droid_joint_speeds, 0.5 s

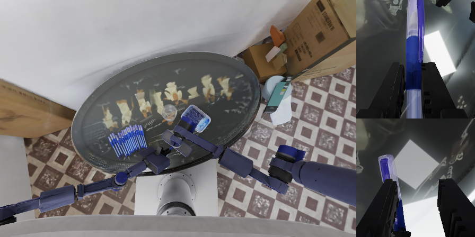R joints -58 99 29 -70 4 83 97, 263 3 84, -1 -1 -100, -59 -81 1, 22. L joints 70 73 -13 -71 69 16 -121, 231 52 62, 42 -64 -64, -44 -76 48, 9. Base. Head 0 76. Camera 216 0 932, 22 0 -97, 2 -100 0

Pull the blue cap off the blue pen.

[0.00, 0.00, 0.00, 0.00, 0.00, 0.00, 0.00, 0.75, 0.00, 0.00, -0.02, 0.03, 0.14, -0.09, -0.11, 1.00, 0.000, 0.000, 0.000, 0.00, 0.00]
